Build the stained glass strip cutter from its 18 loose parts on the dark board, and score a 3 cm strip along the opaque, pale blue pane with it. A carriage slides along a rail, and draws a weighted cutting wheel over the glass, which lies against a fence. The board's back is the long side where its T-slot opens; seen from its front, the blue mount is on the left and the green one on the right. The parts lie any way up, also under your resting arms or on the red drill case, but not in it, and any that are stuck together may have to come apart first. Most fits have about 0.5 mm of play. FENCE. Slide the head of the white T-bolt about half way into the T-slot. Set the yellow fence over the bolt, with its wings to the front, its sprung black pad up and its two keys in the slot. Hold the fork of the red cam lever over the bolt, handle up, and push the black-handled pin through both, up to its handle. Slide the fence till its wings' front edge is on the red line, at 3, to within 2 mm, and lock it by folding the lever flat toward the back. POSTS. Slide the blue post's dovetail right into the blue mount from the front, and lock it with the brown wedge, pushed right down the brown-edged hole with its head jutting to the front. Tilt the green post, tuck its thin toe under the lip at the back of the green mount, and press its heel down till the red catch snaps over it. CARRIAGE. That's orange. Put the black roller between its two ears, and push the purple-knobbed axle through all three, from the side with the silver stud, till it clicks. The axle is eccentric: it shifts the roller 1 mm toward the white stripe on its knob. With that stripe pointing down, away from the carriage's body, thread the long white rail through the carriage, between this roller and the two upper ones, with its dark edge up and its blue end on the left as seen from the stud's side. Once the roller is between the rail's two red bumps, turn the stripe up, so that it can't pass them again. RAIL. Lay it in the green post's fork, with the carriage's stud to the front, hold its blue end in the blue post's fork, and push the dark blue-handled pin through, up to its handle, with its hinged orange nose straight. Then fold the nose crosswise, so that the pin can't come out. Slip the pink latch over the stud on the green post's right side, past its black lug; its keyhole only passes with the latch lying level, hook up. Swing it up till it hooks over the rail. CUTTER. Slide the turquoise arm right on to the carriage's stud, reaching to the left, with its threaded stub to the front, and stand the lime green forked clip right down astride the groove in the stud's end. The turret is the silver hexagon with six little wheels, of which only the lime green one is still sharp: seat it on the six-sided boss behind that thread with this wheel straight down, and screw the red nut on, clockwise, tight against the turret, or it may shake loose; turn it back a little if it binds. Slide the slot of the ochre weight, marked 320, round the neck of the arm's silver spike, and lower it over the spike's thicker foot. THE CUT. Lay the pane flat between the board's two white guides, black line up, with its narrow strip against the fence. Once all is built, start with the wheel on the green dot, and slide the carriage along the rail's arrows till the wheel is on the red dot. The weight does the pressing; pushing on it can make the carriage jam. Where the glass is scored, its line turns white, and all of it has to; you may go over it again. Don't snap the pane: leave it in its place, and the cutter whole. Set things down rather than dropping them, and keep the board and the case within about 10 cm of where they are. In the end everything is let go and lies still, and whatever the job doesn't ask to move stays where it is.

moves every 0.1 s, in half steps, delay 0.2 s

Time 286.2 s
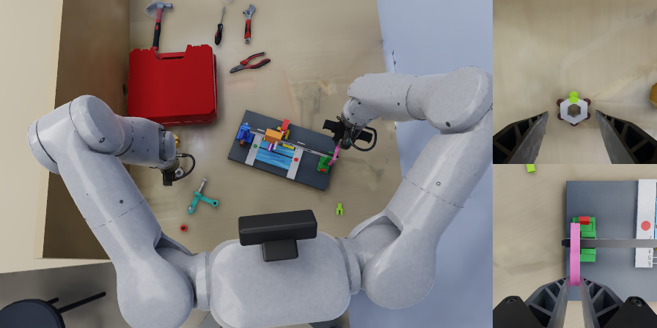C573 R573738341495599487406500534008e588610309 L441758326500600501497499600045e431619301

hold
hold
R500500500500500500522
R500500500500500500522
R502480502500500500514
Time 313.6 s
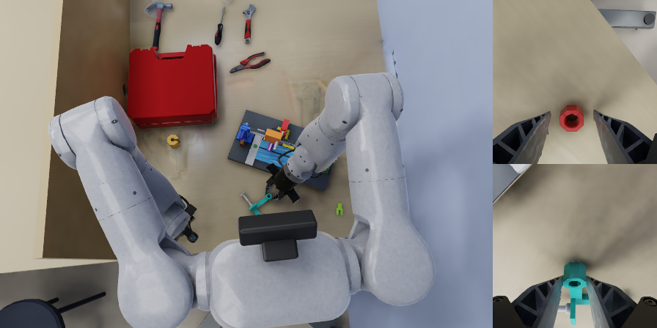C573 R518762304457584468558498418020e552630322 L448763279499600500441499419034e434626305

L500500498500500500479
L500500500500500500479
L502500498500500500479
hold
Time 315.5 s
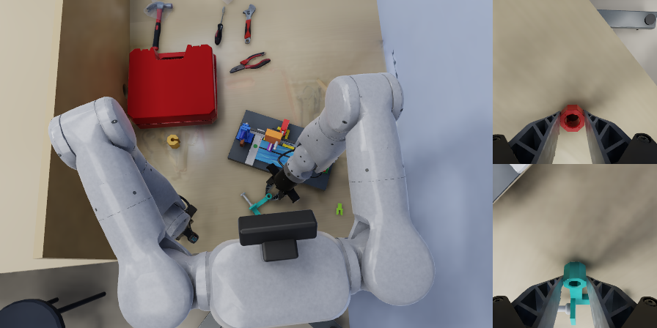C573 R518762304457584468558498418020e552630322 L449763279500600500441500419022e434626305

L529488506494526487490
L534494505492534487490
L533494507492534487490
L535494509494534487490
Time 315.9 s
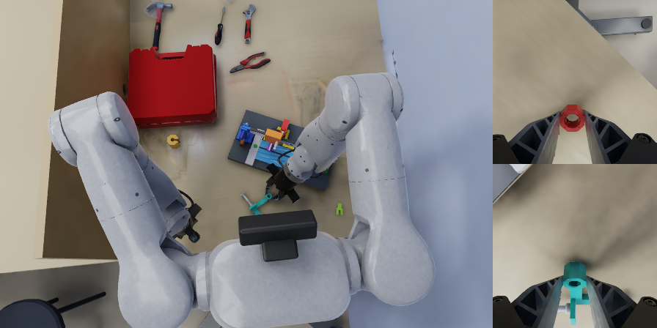C573 R518762304457584468558498418020e552630322 L454760279507600496431501427022e438621305

L535494511496534487490
L537494509496536487490
L535494509495536489490
L535494507495536491490
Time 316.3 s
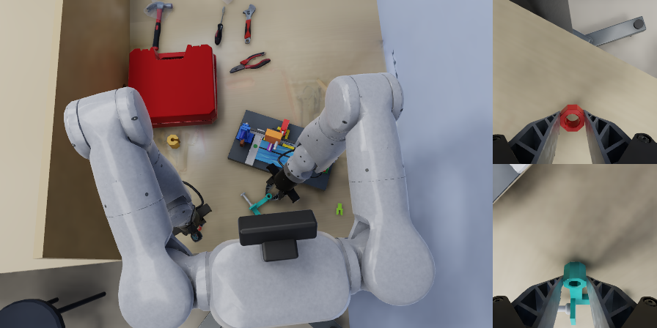C573 R518762304457584468558498418020e552630322 L462758280515598488416506446022e445619307

L535494509495536491490
L537494509497536492490
L535496509499536494490e552494503
L537496507499538494490e554494504
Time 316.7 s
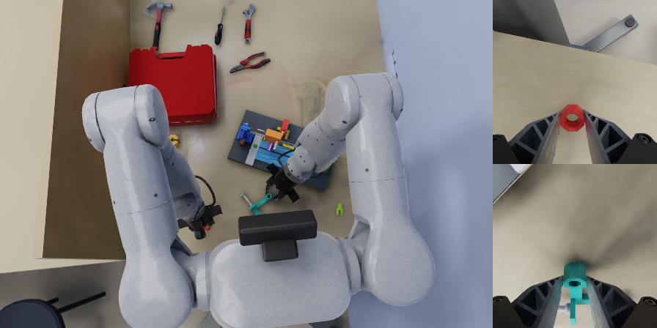C573 R518762304457584468558498418020e552630322 L469757280518596479405511469022e452618308

L537494509499538494490
L537494509499538494490
L535494509501538494490
L535494509503538494490
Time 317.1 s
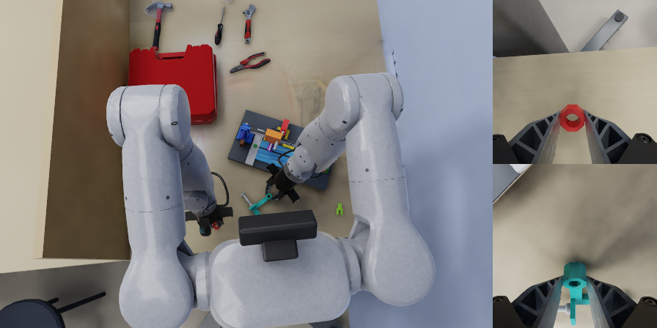C573 R518762304457584468558498418020e552630322 L477756281516595473401515495022e462617308

L535494507505538497490
L537496507505538497490
L537496507505538497490
L535494509507538497490e510496497
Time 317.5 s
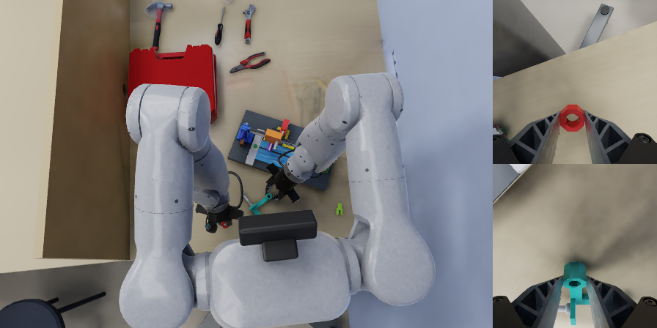C573 R518762304457584468558498418020e552630322 L484755281512595470404519522022e470615308

L535494509508538497490e500496498
L541494508509536495490
L540494506509536495490
L537494507510536497490e506500499
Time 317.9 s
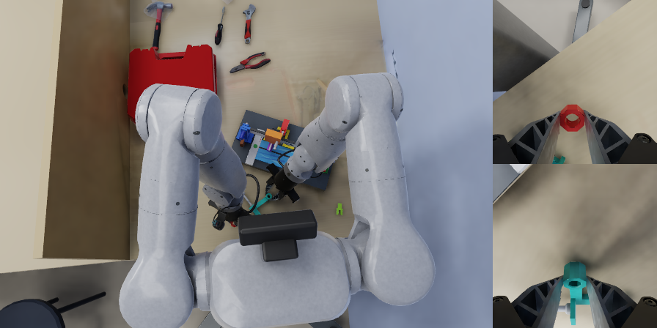C573 R518762304457584468558498418020e552630322 L492754282506596472414519548022e473615307

L535494509512536498490e496504501
L544494506511534495490
L540494504511536495490
L537494507515536496490e504506501
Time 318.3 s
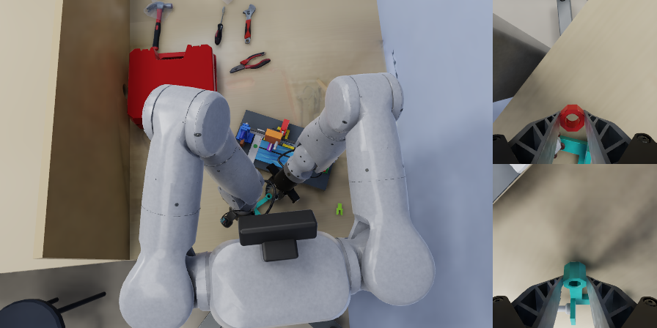C573 R518762304457584468558498418020e552630322 L500753283501598479432516572022e477615306

L535494509517534496490e493510507
L527496498507518495490
L520496499508516497490
L522498505512520498490e493514507
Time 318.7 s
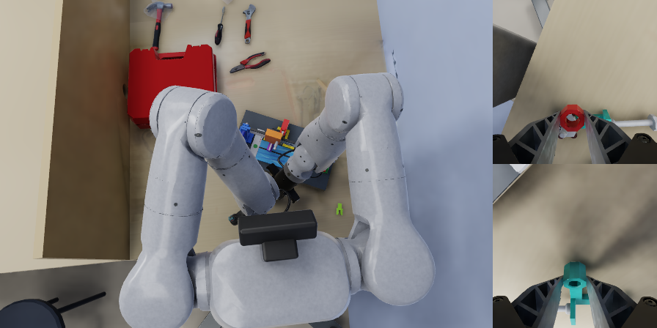C573 R518762304457584468558498418020e552630322 L506752284500599487449511585022e478616306

L524496503510522497490e484518512
L514498498503510496490
L510502499504508499490
L510506503506510499490
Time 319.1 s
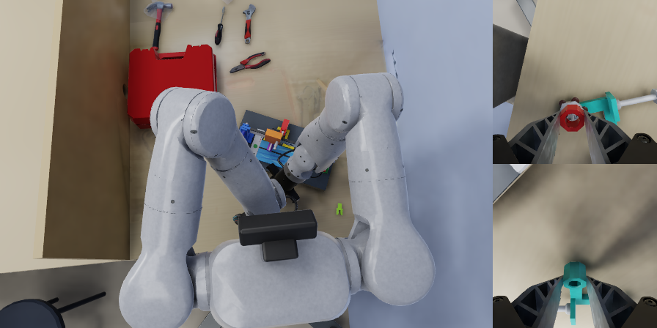C573 R518762304457584468558498418020e552630322 L510751285501600494461506592022e478618307

L512508502506512499490e484530514
L512508504506510499490e475534519
L514508498505508497490
L510506501504506499490
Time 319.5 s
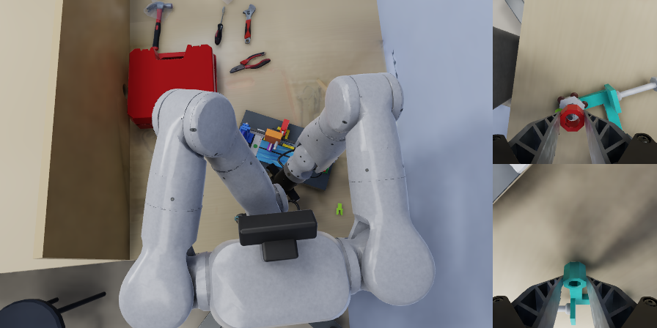C573 R518762304457584468558498418020e552630322 L512753285501600498468502595022e477620309

L504502503e489514507
L501500504e485512506
hold
hold
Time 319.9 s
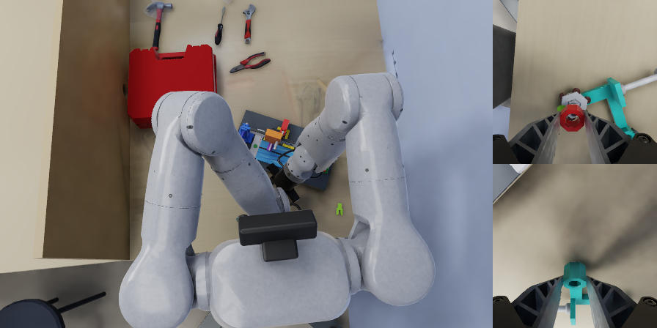C573 R518762304457584468558498418020e552630322 L513753285502600500471500596022e476624310

hold
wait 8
L500506500500500498490
L500512500
L498510500
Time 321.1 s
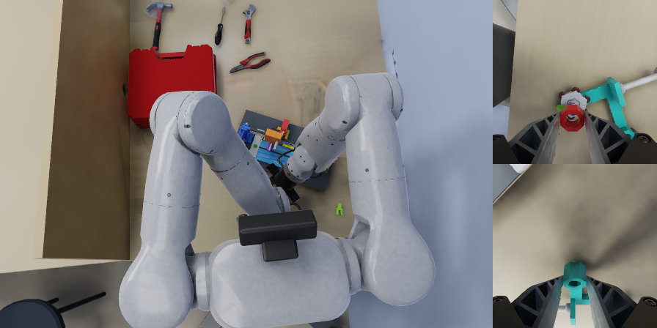C573 R518762304457584468558498418020e552630322 L514753285502600500471500596022e475625310

L498508498e479522509
L498510498e474526511
L503510494
L502510498
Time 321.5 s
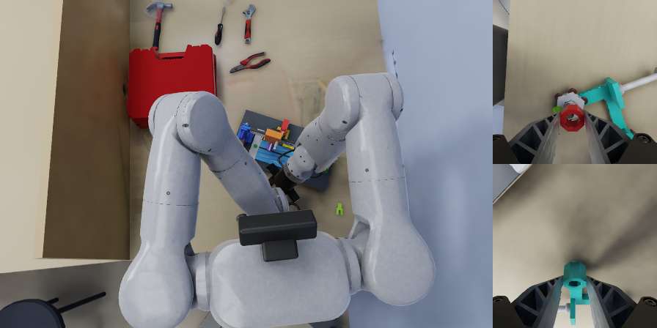C573 R518762304457584468558498418020e552630322 L513755286502600501471500596022e473627311

L498510498
L496510497e487518504
L498506498e487516504
hold
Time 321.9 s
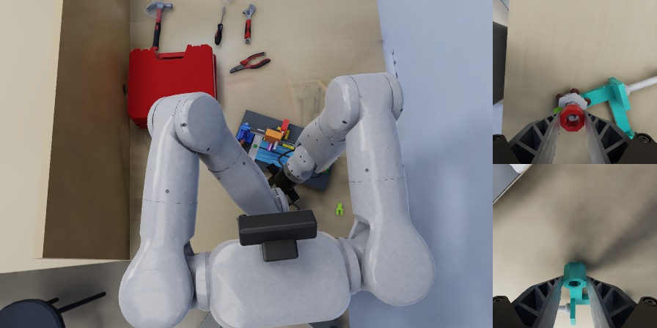C573 R518762304457584468558498418020e552630322 L514757285503600501471500596022e472630312

hold
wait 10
L500502500500544498490
L500502500502588498490
L498500502504602501490
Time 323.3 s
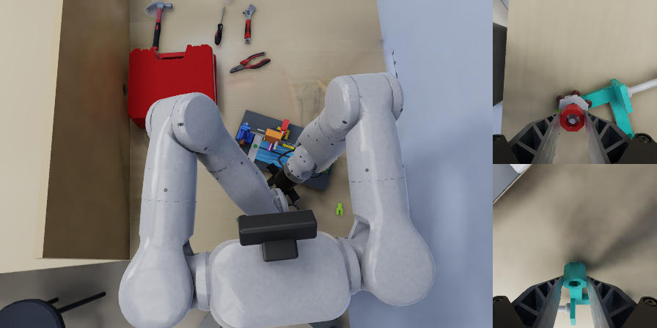C573 R518762304457584468558498418020e552630322 L513758285503600500477501597022e472631312

L498500502506604501490
L499500504506602501490e538474485
L499500504504602501490e539476481
L499502504504602499490
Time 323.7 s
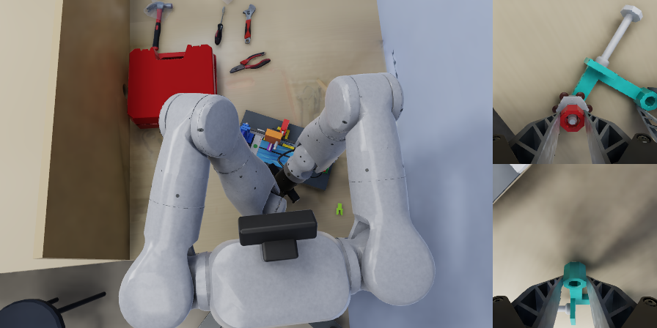C573 R518762304457584468558498418020e552630322 L513758285503600500557498582022e481624309

L501502504504602499490
L501502506506604499490
L503504507506604499490e531492482
L503504507506604499490e504502499
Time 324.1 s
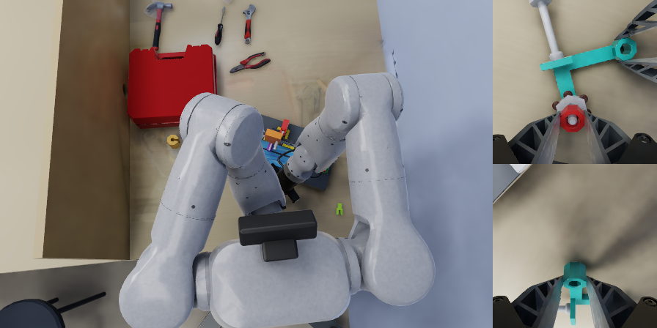C573 R518762304457584468558498418020e552630322 L513758284504600499595497530022e490620304

L505502507504600499490
L505502507502556498490
L507502507502514498490e498504502
L507502505e493504505
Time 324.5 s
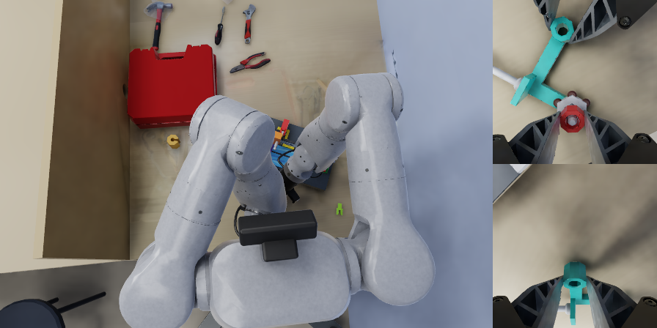C573 R518762304457584468558498418020e552630322 L512758285503600498592497460022e493618302

L507502505
L507502507
L507500507
L507500505
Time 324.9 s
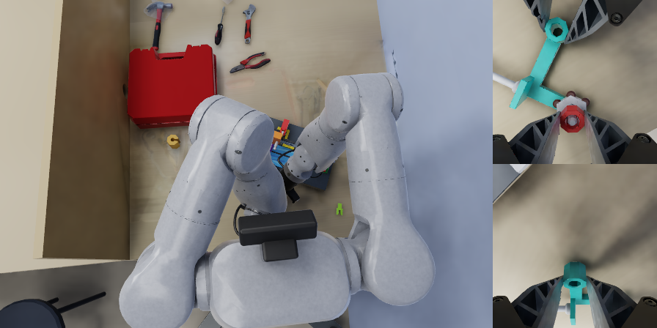C573 R518762304457584468558498418020e552630322 L512758285503600498590497457022e493619302

L507502505
L507502505
L507500507
L507500507
L507502505
L507502505
L507500507502500498515
L507500507502500498515
L507500505502500498512
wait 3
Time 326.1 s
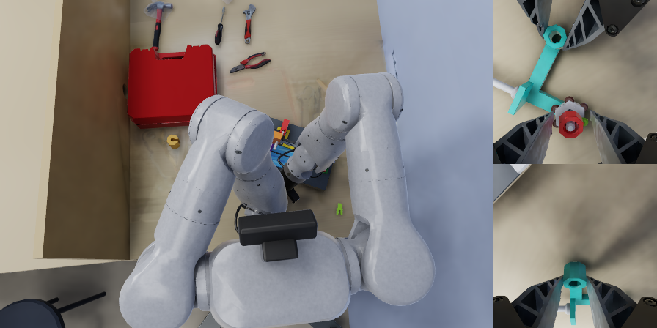C573 R518762304457584468558498418020e552630322 L513758286504600500591496458034e493619302

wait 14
Le509498495
hold
hold
hold
hold
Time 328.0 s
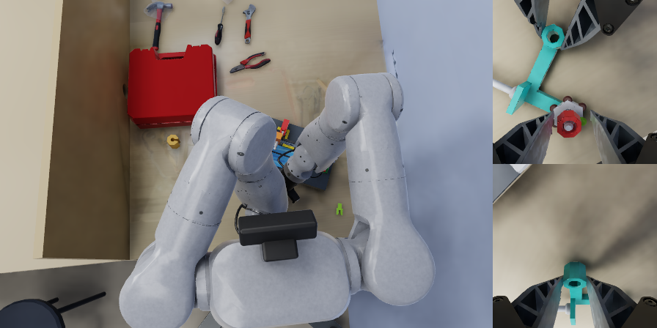C573 R518762304457584468558498418020e552630322 L514758285504600500590496457034e494619302

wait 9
Le478510515
Le453520530
L505500497e447526533
L505500497
hold
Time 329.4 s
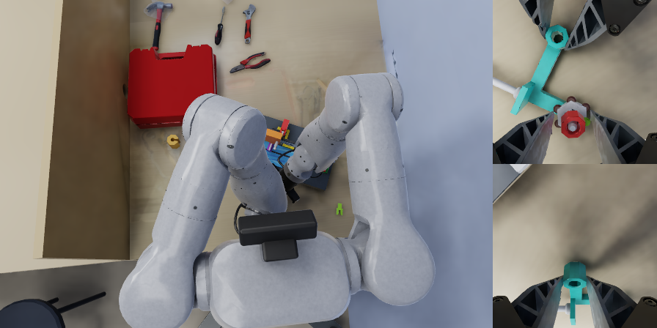C573 R518762304457584468558498418020e552630322 L513758286503600500590497457034e490620304

hold
hold
hold
hold
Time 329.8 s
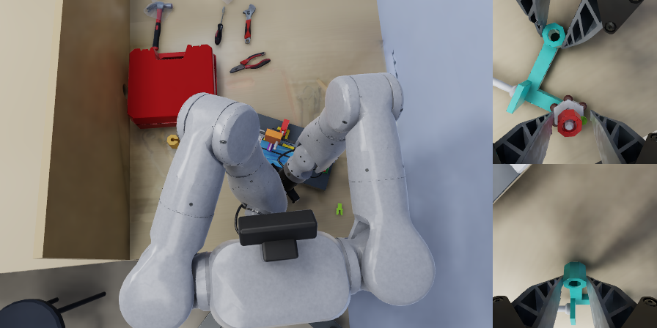C573 R518762304457584468558498418020e552630322 L513758285504600499590496458034e487621306

hold
hold
hold
hold
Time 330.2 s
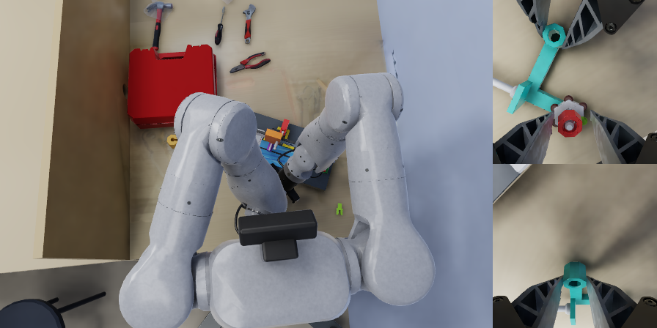C573 R518762304457584468558498418020e552630322 L513758285504600499590496457034e486622307

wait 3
L500500500498456500500
L500500500496410501500
L499502494494396499500
L503502492494398497500
L501500490494396499500
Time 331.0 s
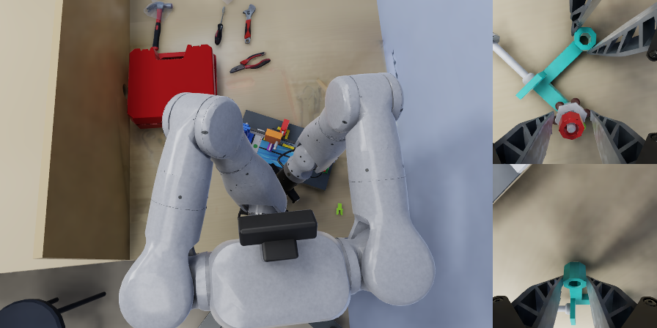C573 R518762304457584468558498418020e552630322 L513758286503600501600497498034e478626310

L503500492494394499500
L505500491494396497500
L504500488492396497500
L504502486492394497500e426592479
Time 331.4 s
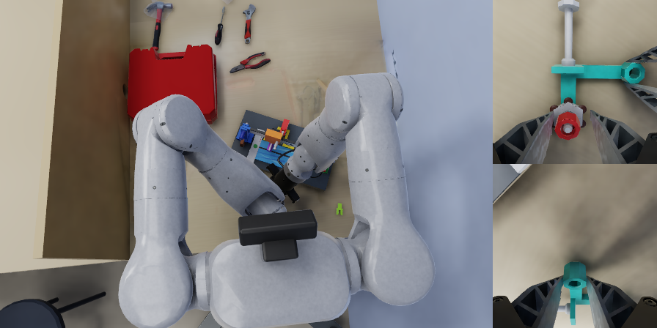C573 R518762304457584468558498418020e552630322 L513758287502600502573497569034e460641314

L505502491494394497500e456566480
L500500498496386501500
L494500499495370503500e478542485
L488502496493362505500
